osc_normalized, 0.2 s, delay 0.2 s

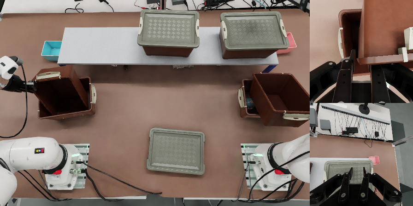R 645 -439 435, 28 -24 -93, -1 -97 24, 39. L 302 628 235, 15 -8 -99, 10 -99 10, 24. Camera -43 32 1036, 32 2 -95, 0 -100 -3

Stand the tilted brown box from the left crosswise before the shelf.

[0.000, 0.000, 0.000, 0.000, 0.000, 0.000, 0.11, 0.000, 0.000, 0.000, 0.002, 0.006, -0.002, 1.00]
